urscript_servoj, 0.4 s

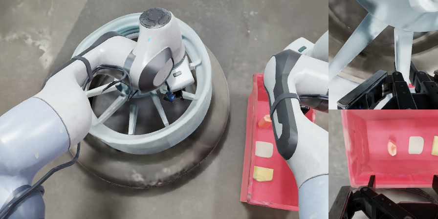R joints 1 12 -6 -104 3 116 -101, 613 -351 274, 0 1 -100, -100 -8 0, 88. L joints -20 23 -7 -96 -13 120 80, 577 -48 229, -7 -22 -97, 98 -19 -3, 17. Camera 200 -78 1163, 32 7 -94, 22 -98 0
servoj([0.0150, 0.2108, -0.1082, -1.8087, 0.0521, 2.0190, -1.7699]) # right
rq_move(0) # right
servoj([-0.3566, 0.4046, -0.1273, -1.6685, -0.2287, 2.0991, 1.4038]) # left
rq_move(207) # left

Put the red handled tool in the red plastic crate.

servoj([0.0171, 0.2267, -0.1071, -1.7891, 0.0348, 2.0107, -1.7463]) # right
servoj([-0.4433, 0.4221, -0.0976, -1.6439, -0.0305, 2.0877, 1.2596]) # left
rq_move(254) # left
